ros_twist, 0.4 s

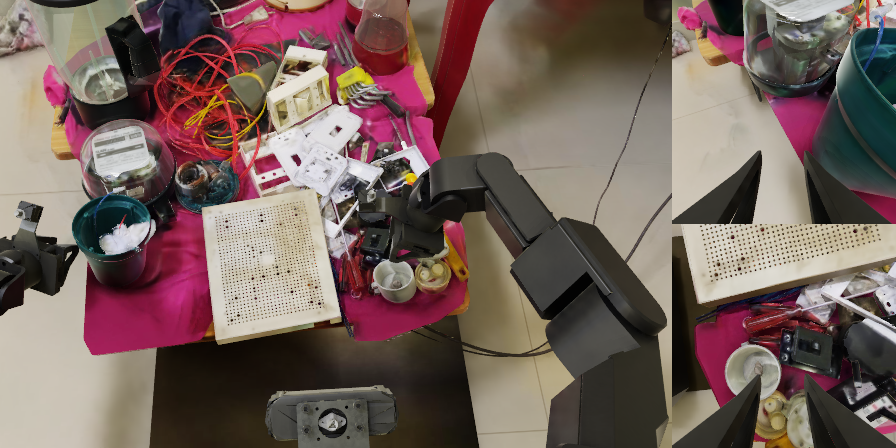R 538 -122 77, 4 39 -92, 100 -9 0, 40. L 584 403 52, 75 -33 -58, -40 -92 1, 38. Camera -110 10 1094, 56 -3 -83, -6 -100 0

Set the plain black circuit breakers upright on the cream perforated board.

right_twist: {linear: {x: 0.051, y: 0.018, z: -0.024}, angular: {x: 0.09, y: -0.03, z: -0.29}}
right_gripper: {position: 0.040}
left_twist: {linear: {x: 0.000, y: 0.000, z: 0.000}, angular: {x: 0.00, y: 0.00, z: 0.00}}
left_gripper: {position: 0.040}
